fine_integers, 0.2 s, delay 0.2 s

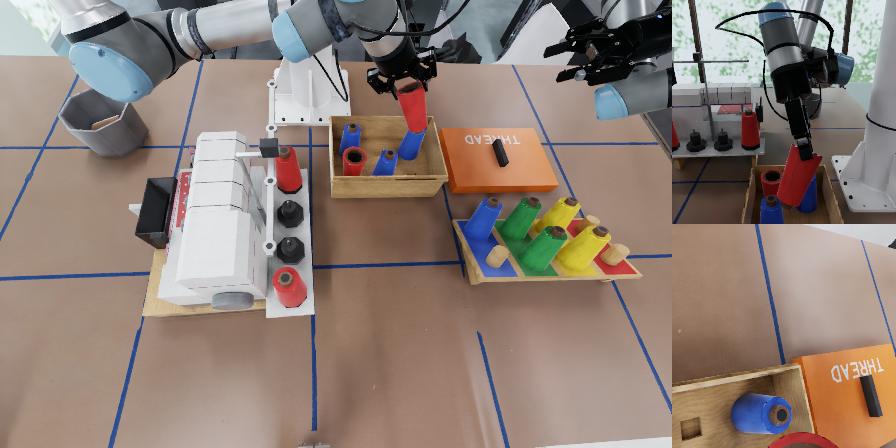R 264 233 259, -20 54 -82, 20 84 51, 65. L 308 486 357, -2 -93 -38, -100 2 0, 70. Camera 801 6 705, -41 7 -91, 6 100 5
26441,23254,25870,-1980,-27741,-8076,6468,30830,48613,35722,14692,-15006,9934,6955

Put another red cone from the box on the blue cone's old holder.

28080,25545,28174,7746,-29262,-10668,2445,30805,48620,35710,14702,-15011,9941,6962
